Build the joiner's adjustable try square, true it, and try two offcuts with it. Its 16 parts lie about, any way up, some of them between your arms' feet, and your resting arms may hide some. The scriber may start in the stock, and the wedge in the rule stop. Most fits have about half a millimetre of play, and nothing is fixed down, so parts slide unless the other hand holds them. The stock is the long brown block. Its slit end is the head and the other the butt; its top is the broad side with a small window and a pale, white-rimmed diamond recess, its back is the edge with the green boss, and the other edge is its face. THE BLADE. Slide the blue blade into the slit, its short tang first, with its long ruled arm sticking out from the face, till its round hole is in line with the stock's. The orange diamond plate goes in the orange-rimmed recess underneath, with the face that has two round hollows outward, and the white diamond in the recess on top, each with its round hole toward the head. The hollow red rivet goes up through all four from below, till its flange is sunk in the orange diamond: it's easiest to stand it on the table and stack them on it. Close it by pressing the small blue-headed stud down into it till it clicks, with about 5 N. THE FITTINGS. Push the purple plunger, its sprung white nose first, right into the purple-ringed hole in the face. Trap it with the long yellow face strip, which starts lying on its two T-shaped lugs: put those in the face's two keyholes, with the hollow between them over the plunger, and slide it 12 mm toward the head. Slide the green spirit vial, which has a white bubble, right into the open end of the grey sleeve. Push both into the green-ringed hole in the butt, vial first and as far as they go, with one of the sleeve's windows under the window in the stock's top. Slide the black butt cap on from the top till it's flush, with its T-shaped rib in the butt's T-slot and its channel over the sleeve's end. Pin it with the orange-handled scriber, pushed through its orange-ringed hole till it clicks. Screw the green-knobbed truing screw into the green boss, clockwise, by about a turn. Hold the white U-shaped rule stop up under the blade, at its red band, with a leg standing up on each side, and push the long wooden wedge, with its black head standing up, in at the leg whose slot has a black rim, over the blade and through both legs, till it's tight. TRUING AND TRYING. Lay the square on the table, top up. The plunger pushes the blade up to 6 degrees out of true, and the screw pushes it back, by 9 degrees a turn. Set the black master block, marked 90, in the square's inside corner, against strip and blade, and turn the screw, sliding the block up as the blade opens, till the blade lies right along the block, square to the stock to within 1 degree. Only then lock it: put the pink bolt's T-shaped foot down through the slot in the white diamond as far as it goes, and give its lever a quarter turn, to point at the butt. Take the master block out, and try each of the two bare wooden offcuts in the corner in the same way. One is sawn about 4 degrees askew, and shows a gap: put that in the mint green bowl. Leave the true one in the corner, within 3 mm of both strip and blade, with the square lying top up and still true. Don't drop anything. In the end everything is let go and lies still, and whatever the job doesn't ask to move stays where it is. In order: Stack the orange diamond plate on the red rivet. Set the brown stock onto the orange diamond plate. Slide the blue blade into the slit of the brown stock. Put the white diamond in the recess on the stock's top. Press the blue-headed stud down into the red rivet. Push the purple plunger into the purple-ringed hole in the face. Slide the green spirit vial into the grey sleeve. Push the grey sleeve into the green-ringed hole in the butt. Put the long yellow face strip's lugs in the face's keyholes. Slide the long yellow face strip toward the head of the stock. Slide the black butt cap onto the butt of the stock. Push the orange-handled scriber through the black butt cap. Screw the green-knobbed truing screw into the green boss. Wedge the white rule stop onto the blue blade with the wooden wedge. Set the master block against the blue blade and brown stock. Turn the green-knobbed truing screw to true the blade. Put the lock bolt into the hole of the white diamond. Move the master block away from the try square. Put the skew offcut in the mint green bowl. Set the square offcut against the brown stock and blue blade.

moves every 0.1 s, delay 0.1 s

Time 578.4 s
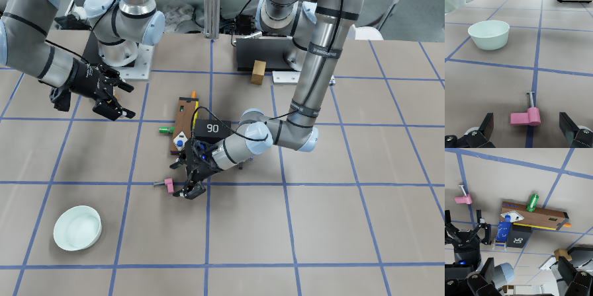C560 R447648370565574513480500598087 L468694331423562485481500598079

L500508500500499500489
L500508501
L500507501
L499506501
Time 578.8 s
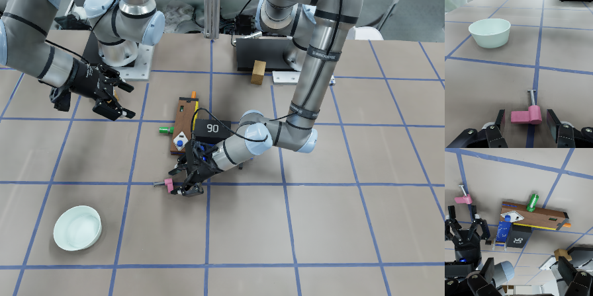C560 R447648370565574513480500598087 L468696331423562484480500598060

L499506501
L498506501
L498505500
L498505500
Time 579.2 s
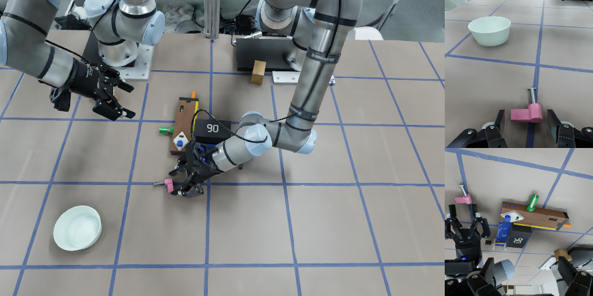C560 R447648370565574513480500598087 L468697331423562484480500598060

L498503500
L497503500
L497503500
L496503500
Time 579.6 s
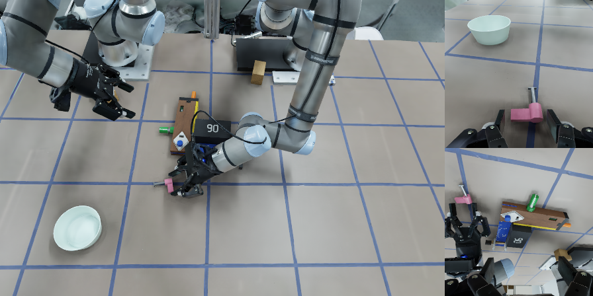C560 R447648370565574513480500598087 L467698331423562484480500598060

L496503500
L496503500
L496502500
L497502500
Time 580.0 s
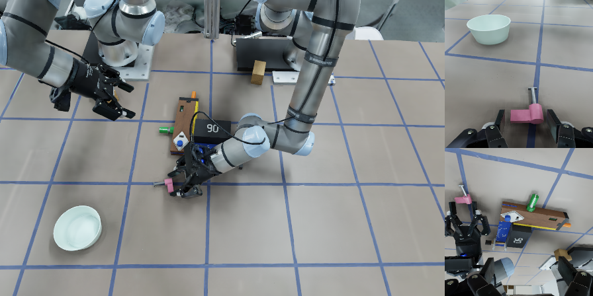C560 R447648370565574513480500598087 L467699331423562484480500598060

L497502500
L498501500
L498501500
L498501500
L498501501
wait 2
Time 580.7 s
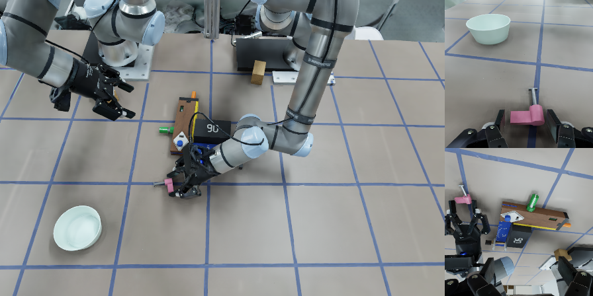C560 R447648370565574513480500598087 L466699331423562484480500598060

hold
hold
hold
L500500500500499500460
L500500500500499500460
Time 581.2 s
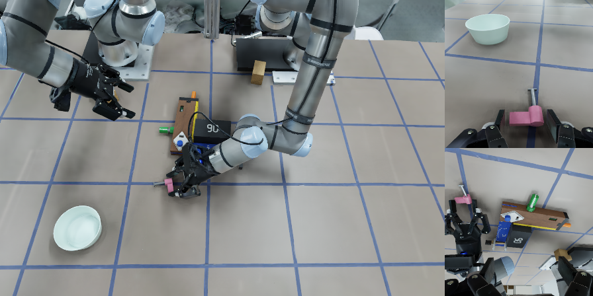C560 R447648370565574513480500598087 L466699331423562484480500598060

L500500500500499500460
hold
L501500500501500500460
L500500500501500500460
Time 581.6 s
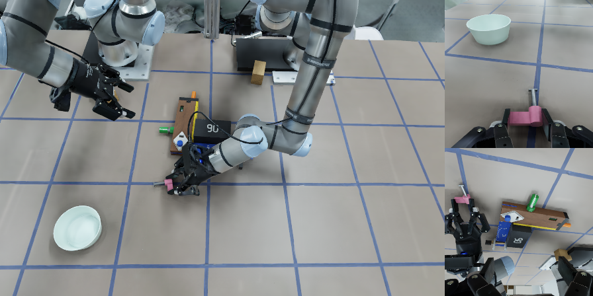C560 R447648370565574513480500598087 L466699331423562483479500598045

L500500500501500500460
hold
hold
hold
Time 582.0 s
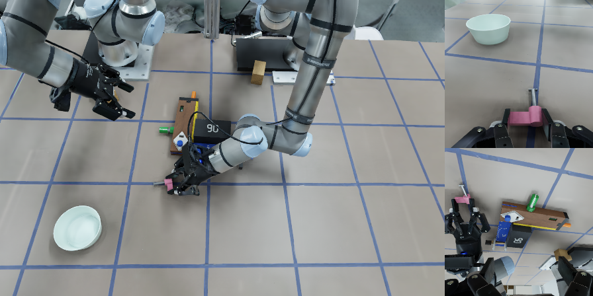C560 R447648370565574513480500598087 L465699331423562484479500598045

hold
L501480499
L501460499
L501440499
L500427499
L500440500
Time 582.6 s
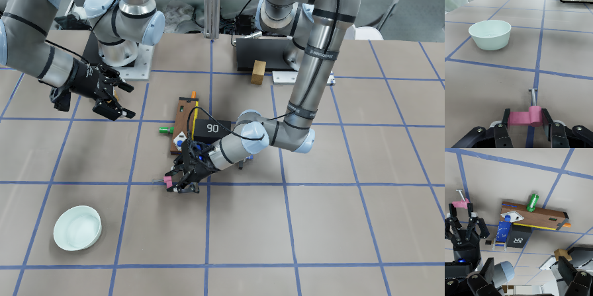C560 R447648370565574513480500598087 L466692331423562484479499598045

L500457500
L500474500
L500486500
L500492500
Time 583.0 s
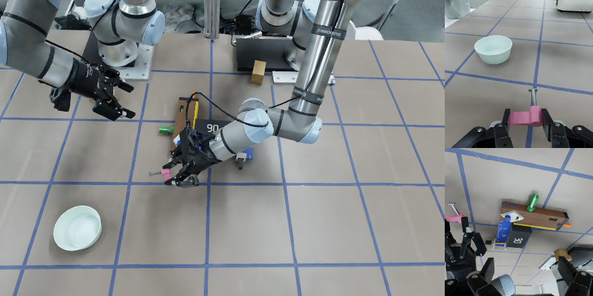C560 R447648370565574513480500598087 L466681331423562484479499598045

L500496500
hold
hold
hold
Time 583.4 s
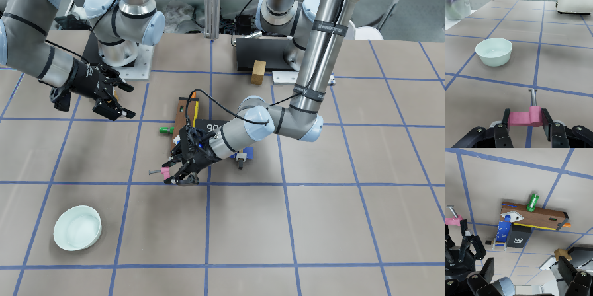C560 R447648370565574513480500598087 L466679331423562484479499598045

hold
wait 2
L500502500
hold
hold
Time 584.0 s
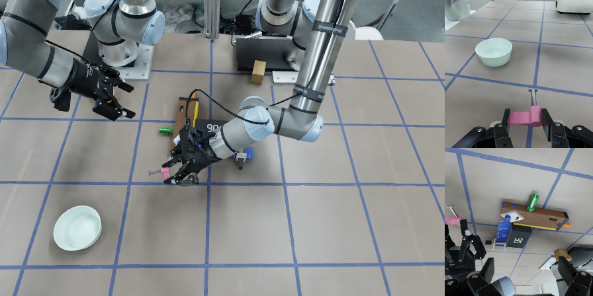C560 R447648370565574513480500598087 L466679331423562484479500598045

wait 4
L499499501498501499490
L496499505493504495490
L492497512487509488490
L488494520479515481490
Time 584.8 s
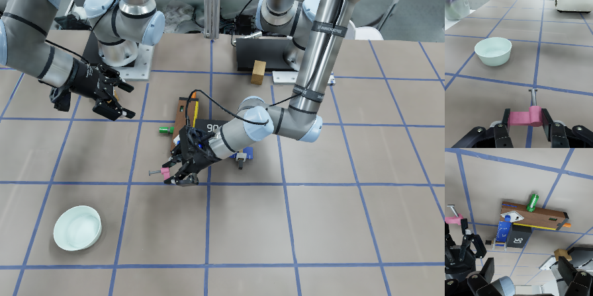C560 R447648370565575513480500598087 L465680331424563484480501598045

L486491528473521474490
L486487534468526469490
L489483539465530465490
L493478542464533463490
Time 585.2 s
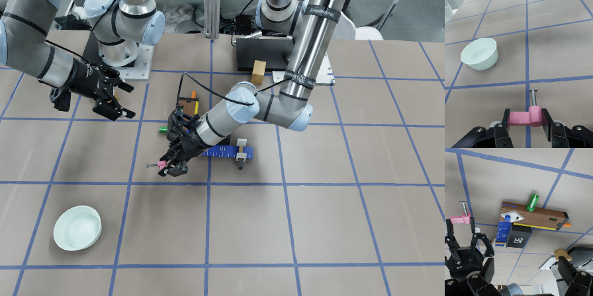C560 R447648370565575513480500598087 L462678338436574480502528596045

L497475542465534463490
L500473540468532465490
L502475534473528470490
L503479526480521477490
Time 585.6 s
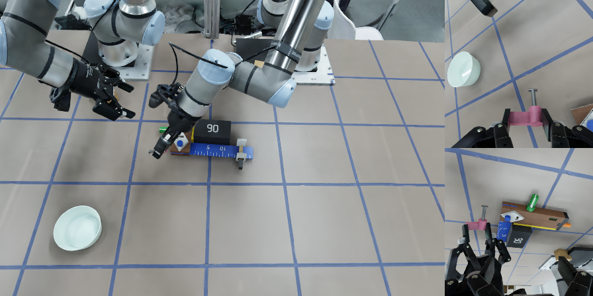C560 R447648370565575513480500598087 L461673347451583473534546582045

L503485517487514485490
L502490510493508491490
L501494506496504495490
L501497503498502498490
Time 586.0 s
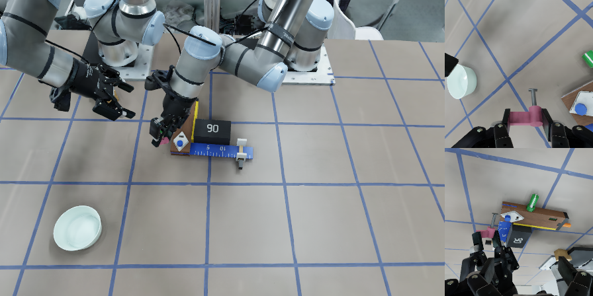C560 R447648370565575513480500598087 L462670352460586468552550570045

L500498502
hold
hold
hold
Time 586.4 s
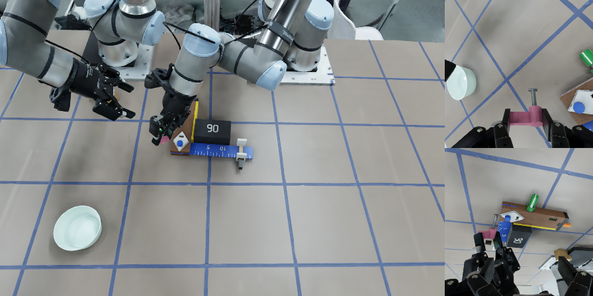C560 R447648370565575513480500598087 L462669353461586467553550568045

hold
L500501501499502498490
L501506505496506494490
L503513512490512487490
L505520520485519479490
L508525527480526471490
L511527533476532464490
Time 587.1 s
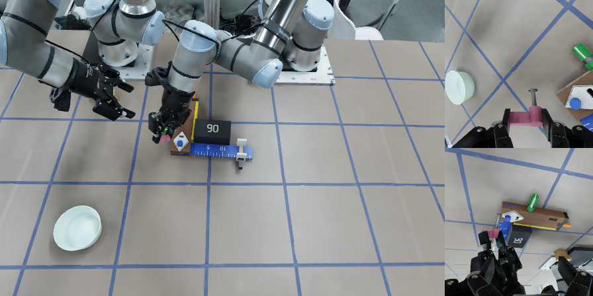C560 R447648370565575513480500598087 L463672356467587463566549557045

L513525536474535459490
L516521538474537457490
L517516538475536457490
L517510535477533459490
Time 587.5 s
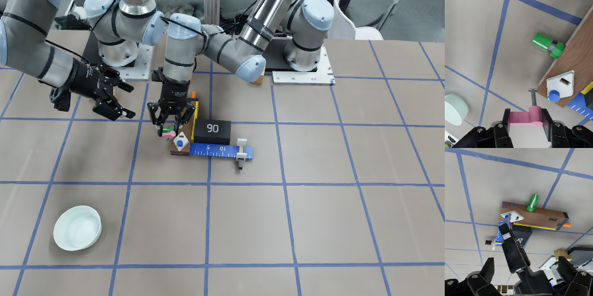C560 R447648370565575513480500598087 L465677363482586453590534528045

L515506530481528464490
L512503523486521473490
L508502515491514482490
L505502509495508489490
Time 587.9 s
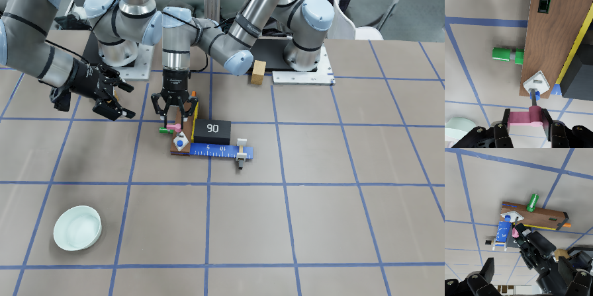C560 R447648370565575513480500598087 L469678371495580440600506499045

L503502504498504494490
L501502502499502497490
L501503501
L500503501
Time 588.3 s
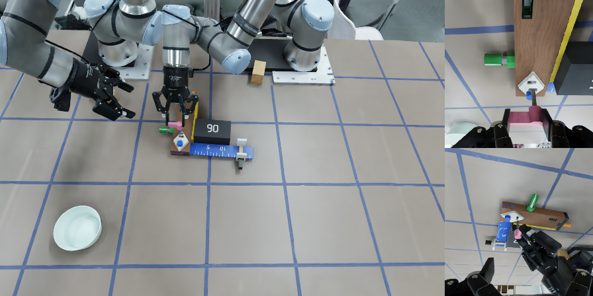C560 R447648370565574513480500598087 L470678372496579438600501495045

L500503500
hold
hold
hold
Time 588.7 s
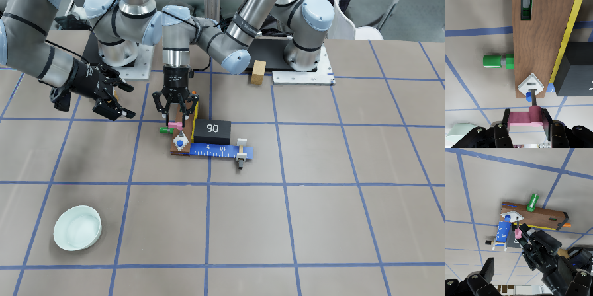C560 R447648370565574513480500598087 L470679373496579438600501495045

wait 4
L500501500
L500502500
L500503500
L500503500
L500504500
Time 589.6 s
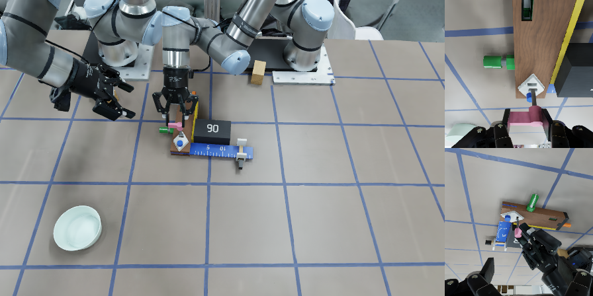C560 R447648370565574513480500598087 L470679372496579438600501495045

L501504500500500501490
L501505500
L501505500
L501505501
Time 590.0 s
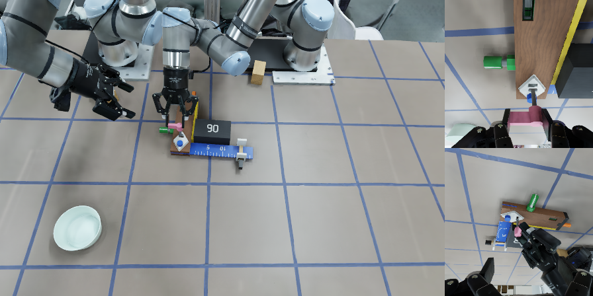C560 R447648370565574513480500598087 L470680372496579438600502495045

L501505501
L501505501
L501505501
L501506501
